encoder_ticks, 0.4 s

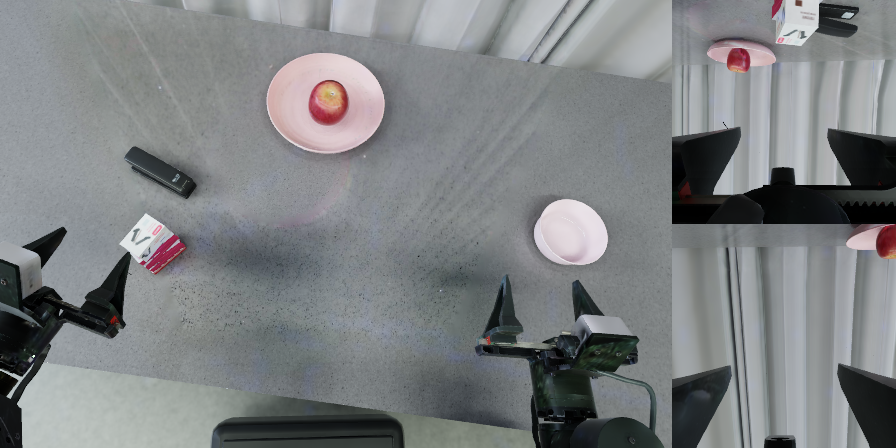R joints -5 3 -1 -3 -1 0, 245 -270 231, 99 -6 -14, 7 100 3, 85. L joints 29 55 10 23 47 16, 285 269 219, 90 -33 -29, 33 94 -3, 85. Camera 150 7 715, 33 -6 -94, 0 -100 6
1987,2080,2039,2014,2040,2051,85,2379,2677,2159,2306,2587,2229,85

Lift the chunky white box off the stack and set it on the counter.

1987,2080,2039,2014,2040,2051,85,2432,2893,2388,1935,2760,2632,85
